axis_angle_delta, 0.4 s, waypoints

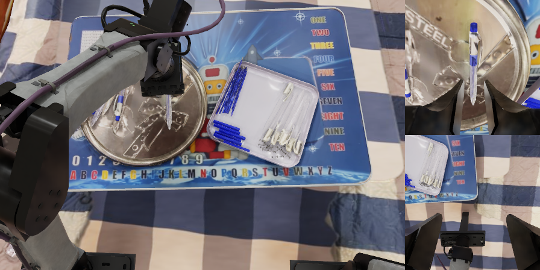R 276 -300 321, 48 -2 -87, -1 -100 1, 87. L 363 104 42, 32 0 -95, 9 -100 3, 27. Camera 53 8 733, 30 3 -95, 4 -100 -2

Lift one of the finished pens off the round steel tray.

left position: -0.4 0.2 -2.7; rotation: 0.30 0.96 0.00 3.6; gripper: 2.7
